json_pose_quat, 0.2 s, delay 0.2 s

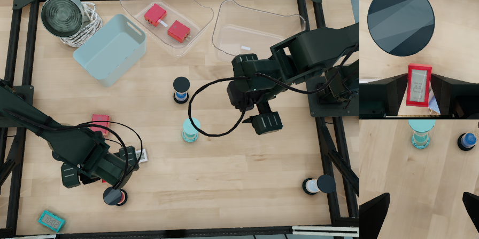R -69 -170 172, -7 33 -94, 97 23 1, 79. L -211 180 42, -15 -4 -99, -22 98 0, 34. Camera -308 -4 909, 27 -2 -96, -4 -100 1
{"right": {"position": [-0.069, -0.170, 0.172], "rotation": [0.132, -0.611, -0.772, -0.109], "gripper": 0.079}, "left": {"position": [-0.211, 0.180, 0.042], "rotation": [0.076, 0.110, -0.991, 0.010], "gripper": 0.034}}

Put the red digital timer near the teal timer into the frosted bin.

{"left": {"position": [-0.203, 0.178, 0.057], "rotation": [0.078, 0.107, -0.991, 0.012], "gripper": 0.000}}
